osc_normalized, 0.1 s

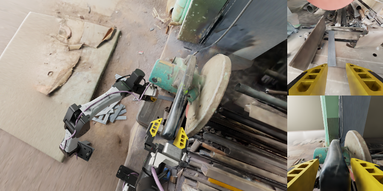R 335 -204 594, 100 0 2, 0 -100 -1, 62. L 490 -121 258, 15 -86 -48, -99 -16 -1, 34. Camera 302 -130 981, 22 10 -97, 42 -91 0

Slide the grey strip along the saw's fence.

[0.000, 0.000, 0.000, 0.000, 0.000, 0.000, -0.31, -0.003, 0.003, -0.001, 0.000, 0.000, 0.000, 0.28]
